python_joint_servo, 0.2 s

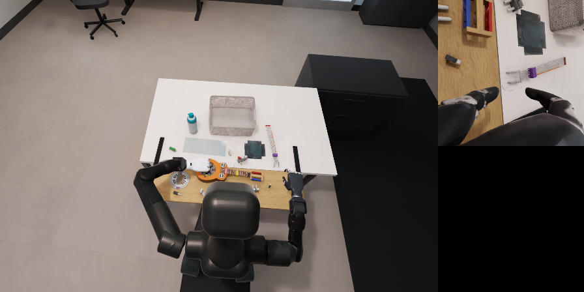R joints -7 -29 -19 -30 -54 2 35, 426 -321 175, 61 33 -72, 77 -6 63, 29, tips -17 93 167, -16 146 178, -33 104 137, -39 104 115, -53 104 115. L joints -75 47 -106 17 42 -21 39, 455 133 78, -1 -17 -99, -6 -98 17, 7, tips 42 114 145, 40 153 143, 50 116 106, 63 116 91, 86 113 82. Camera -88 29 1286, 52 3 -86, 8 -100 2
right.servo_j([-0.124, -0.502, -0.328, -0.532, -0.949, 0.042, 0.611])
right.gripper.move(0.029)
right.move_thumb(-0.017, 0.093, 0.167)
right.move_index(-0.016, 0.146, 0.178)
right.move_middle(-0.033, 0.104, 0.137)
right.move_ring(-0.039, 0.104, 0.115)
right.move_little(-0.053, 0.104, 0.115)
left.servo_j([-1.317, 0.815, -1.848, 0.302, 0.739, -0.364, 0.675])
left.gripper.move(0.007)
left.move_thumb(0.042, 0.114, 0.145)
left.move_index(0.040, 0.153, 0.143)
left.move_middle(0.050, 0.116, 0.106)
left.move_ring(0.063, 0.116, 0.091)
left.move_little(0.086, 0.113, 0.082)

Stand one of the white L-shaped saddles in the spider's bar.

right.gripper.move(0.033)
right.move_thumb(-0.016, 0.094, 0.167)
left.servo_j([-1.316, 0.809, -1.849, 0.305, 0.735, -0.354, 0.679])
left.gripper.move(0.000)
